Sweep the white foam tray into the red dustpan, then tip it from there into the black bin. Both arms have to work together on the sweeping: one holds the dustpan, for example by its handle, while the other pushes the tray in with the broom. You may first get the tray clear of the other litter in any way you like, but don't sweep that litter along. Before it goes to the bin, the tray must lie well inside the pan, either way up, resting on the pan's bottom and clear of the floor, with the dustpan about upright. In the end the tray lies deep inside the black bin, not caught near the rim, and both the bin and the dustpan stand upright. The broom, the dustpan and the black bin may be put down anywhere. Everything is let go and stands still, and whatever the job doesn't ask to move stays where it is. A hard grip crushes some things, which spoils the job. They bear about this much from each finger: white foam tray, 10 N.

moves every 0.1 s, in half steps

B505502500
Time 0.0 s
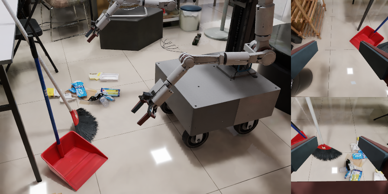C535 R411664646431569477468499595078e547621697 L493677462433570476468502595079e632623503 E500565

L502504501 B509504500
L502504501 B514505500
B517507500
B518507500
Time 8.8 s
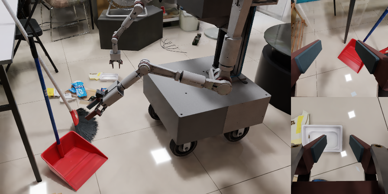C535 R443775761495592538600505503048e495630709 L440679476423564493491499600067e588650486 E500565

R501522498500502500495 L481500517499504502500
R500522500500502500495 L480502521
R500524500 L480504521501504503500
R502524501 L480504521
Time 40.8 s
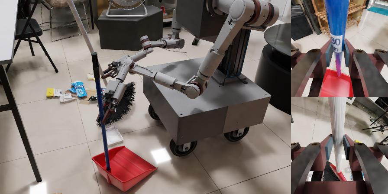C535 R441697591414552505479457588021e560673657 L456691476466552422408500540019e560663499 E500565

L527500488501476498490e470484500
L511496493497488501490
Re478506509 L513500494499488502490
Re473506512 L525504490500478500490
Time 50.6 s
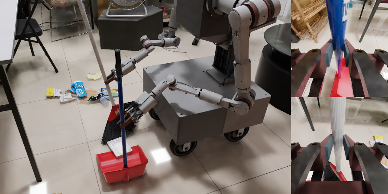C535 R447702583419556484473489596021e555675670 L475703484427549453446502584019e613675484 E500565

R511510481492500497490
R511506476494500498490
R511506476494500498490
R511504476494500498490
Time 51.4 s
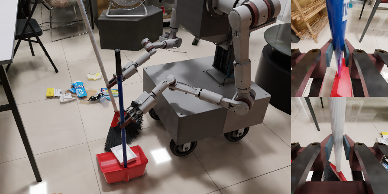C535 R450705574420557480473496596021e557675666 L475703484427549453447502584019e612675484 E500565

R511500476494500498490
R511500474494500498490
R511502476494502498490
R511502474494500498490
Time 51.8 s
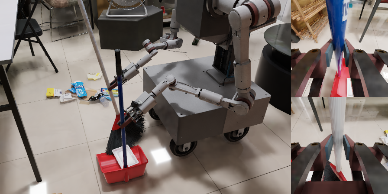C535 R453705568421557478474501596021e558674662 L475703484427549453447502584019e612675484 E500565

R511502474494500498490
R509500480
R507500486496502499490e487502500
R499496504e481504510
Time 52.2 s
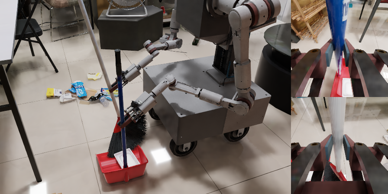C535 R455705565421557477474503596021e558674660 L475703484427549453447502584019e612675484 E500565

R490490518502500501490
R489492519
R492492516
R494488517500502500490
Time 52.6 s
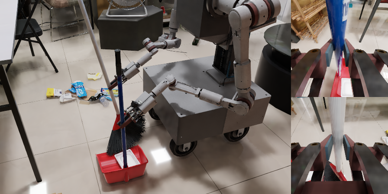C535 R453703568421557477473501596021e556675663 L475703484427549453447502584019e612675484 E500565

R495488515
R493490513501500503490
R494494511
R497494508502500501490
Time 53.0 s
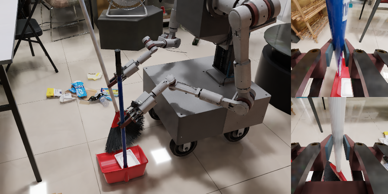C535 R452701570420556478473500596021e555675664 L475703484427549453447502584019e612675484 E500565

R497492508
R495492509
R495494509
R497494508502502501490
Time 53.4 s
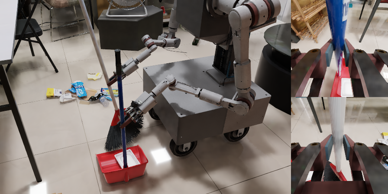C535 R451699573420557479473498596021e555675665 L475703484427549453447502584019e612675484 E500565

R498494506
R496494505
R499494504
R498496506
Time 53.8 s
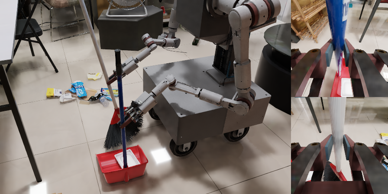C535 R451698573420556479473498596021e555675665 L475703484427549453447502584019e612675484 E500565

R499498504
R499498504
R498496506500500500490
R498496506
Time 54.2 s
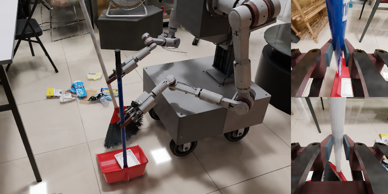C535 R451697574420557479473497596021e554675665 L475703484427549453447502584019e612675484 E500565

R496496505502500501490
R496494505
R498494506
R499498504
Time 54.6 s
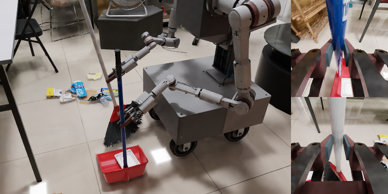C535 R450696575420556480473496596021e554675666 L475703484427549453447502585019e613675484 E500565

hold
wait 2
R489502500498498499490 L502498488502500501490
R478504503499494497490 L504498478506500500490
R483502505 L503500486
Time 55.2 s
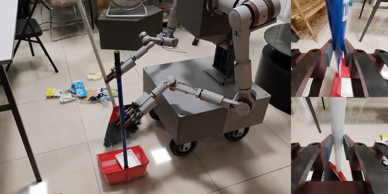C535 R447697576421557478471497596021e551675668 L476703482427551454447501585019e613675482 E500565

R482502504500496500490 L500494487
R475504504498494499490 L498490482503498503490
R472506507498494499490 L497488478505498504490
R472504507500492500490 L499488478508500503490
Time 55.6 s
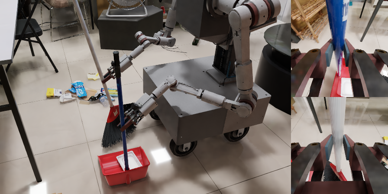C535 R443697576423558473466498594021e546676671 L476702478427552455448501585019e614674479 E500565

R472504507498494499490 L498488480507498505490
R475504506496494499490 L498490482507498505490
R477506505499494497490 L495486483508498503490
R475506506501494498490 L494480481
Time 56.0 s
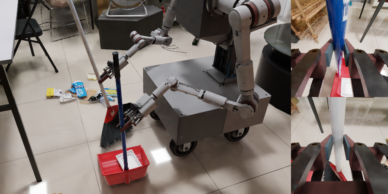C535 R438698577425558468461500592021e541675675 L476700474427552457449499586019e614673476 E500565

R473504505498492499490 L494478481
R470504506498494499490 L494480481505500504490
R469504508499494497490 L493480483
R472504507498492499490 L494480481
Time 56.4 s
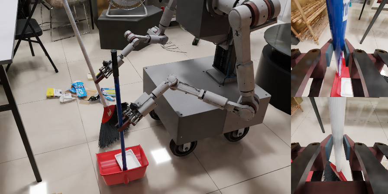C535 R432699578428559463455501590021e534675680 L475696471426552458450498586019e614672472 E500565

R469504508498494499490 L494480481505498504490
R477506505499494497490 L495482485505498504490
R477504505498494499490 L494482487
R474504508498494499490 L493478485
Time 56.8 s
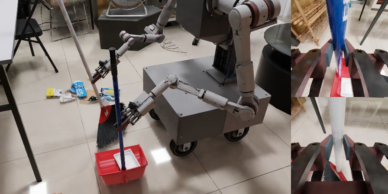C535 R427700579430559459451503587021e528673684 L473692467426552458450498587019e612671469 E500565

R472506507498494499490 L491476482e487492472
R471504505498494499490 L491476484503500503490e487490470
R470504506499494497490 L491476482
R472504507499492497490 L491476484
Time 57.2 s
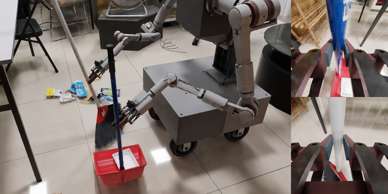C535 R421701580433559455447505585021e523672688 L472688464425552459451498587019e610670465 E500565

R472504507498492499490 L491476482
R476504507e484494509 L492480487505500504490
R476504507501496498490e485494507 L492480487
R475506504499492497490 L493478483
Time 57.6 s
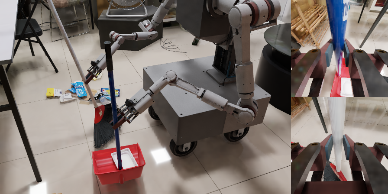C535 R416702581437559451442506581021e517669691 L470683461424552460452497588019e608669461 E500565

R473504505496494499490 L493476483
R469504508498492499490 L491474482
R472506507499492497490 L491476484504500501490e485488469
R469506508499494497490 L491476484e486486468
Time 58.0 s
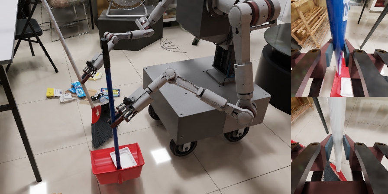C535 R410703582440559446437508578021e511666695 L469679457424553461453498588019e606667456 E500565

R472504507498494499490 L491474482
R475502506498496499490 L494478487505498504490
R477504505499494497490 L494480487505498504490
R475504504499494497490 L493478485
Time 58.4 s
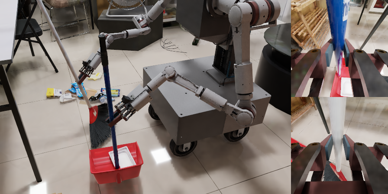C535 R406704583444559443434509575021e506664697 L468675455424553462454497589019e604665453 E500565

R470504506498494499490 L491474482503500503490
R471504505498492499490 L491474482e489484471
R471506509499494497490 L491476482
R472506507499494497490 L491476484
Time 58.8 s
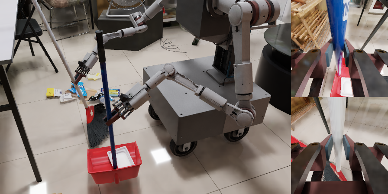C535 R399705584448559439430511570021e500660699 L466670451423552463455497589019e601661446 E500565

R472506507498494499490 L493476485
R476504507498494499490 L495480485503500503490e475420390
R477506505499494497490 L493478485e473410391
R473506505499496497490e484494490 L492476480
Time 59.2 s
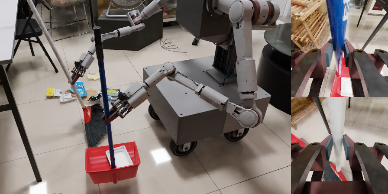C535 R395706585451559436427512567021e495658700 L465666448423552463456497590019e597649431 E500565

R471506505498494499490 L491474482
R473506505498494499490 L493476485506500502490e478424435
R473506505497496497490 L491474482e483426441
R473506503497494497490 L492472480
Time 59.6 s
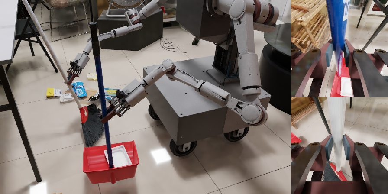C535 R388708587455559432423514563021e492656697 L463661444423552464457497590019e593634419 E500565

R475508506499492497490 L491476482
R477506505 L494480487
R480506503499496497490 L494480487503500503490
R480506502497494497490 L493478485
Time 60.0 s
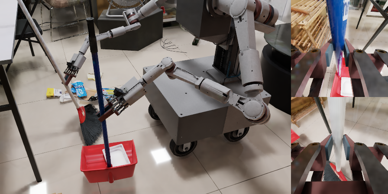C535 R383709588460559430420515558021e488654694 L462657441422552465458497591019e591627414 E500565

R478508503 L492476480
R478508503498496499490 L491476482
R480508503499494497490 L493474485504500501490
R478508503497496497490 L493474483
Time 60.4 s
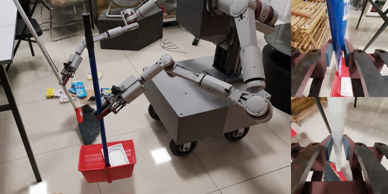C535 R379711589463558428418516555021e485652690 L460652438422553466459497591019e591621411 E500565

R478508501496496499490 L491474482
R483506500499496497490 L493480485505498504490
R485506501499496497490 L493480485505498504490e507500498
R485506501 L493478483e504502499
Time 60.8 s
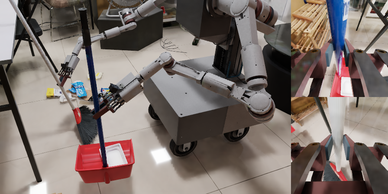C535 R375713589466558426416517552021e481650684 L459648434422552467459497591019e592618409 E500565

R487508502498498499490 L493476485
R487508502499496497490 L493476485506498502490
R485508501 L493476485
R487506502498498499490 L493478485503500503490
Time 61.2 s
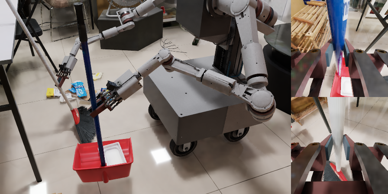C535 R372715590468558425415518550021e478648680 L457643432421553468460497592019e592615408 E500565

R489508500 L492478487
R489512500499498497490 L493478483
R494506498 L495484490
R497500497 L499492497
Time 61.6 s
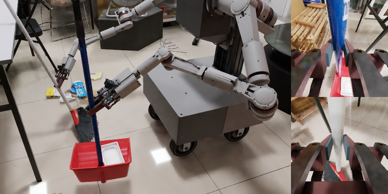C535 R371716590470557424415519548021e476646676 L456640429421552468461497592019e592612406 E500565

R497504501
R497504501500500500530 L498492495
R500502500500500500530 L493484489
R501500498500500500526 L493478485504500501490
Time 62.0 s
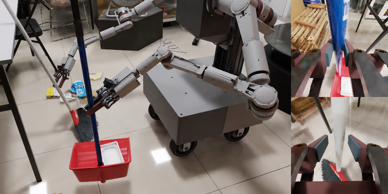C535 R370716590470557424414519548046e475646675 L455638428421553469462497592019e592611406 E500565

R500500500500500500508 L493476483
L495478483
L494480487505498504490
L494480487505498504490
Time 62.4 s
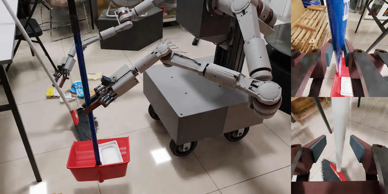C535 R370716590470557424414519548050e476646676 L454634425420552470463496593019e593607404 E500565

R504496508 L495480485
R505490515 L492480487
R506484519500500500507 L493476485504500501490
R510488525500500500507 L493476485e503470491
